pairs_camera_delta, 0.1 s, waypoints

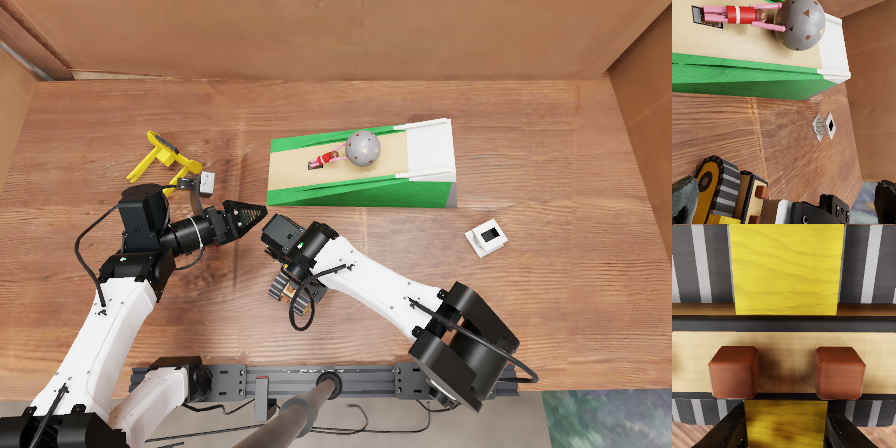R -37 116 783, -2 31 95, 55 -79 27, 32. L -156 -17 705, 80 -31 51, 50 -12 -86, 83. Camera 850, 0 -33 -95

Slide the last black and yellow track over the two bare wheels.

R: position x=+2 y=+1 z=+2 rotation rx=+0.2 ry=+0.0 rz=+0.2 grip=-32 | L: position x=+0 y=+1 z=+1 rotation rx=+0.2 ry=-0.1 rz=+0.0 grip=-2
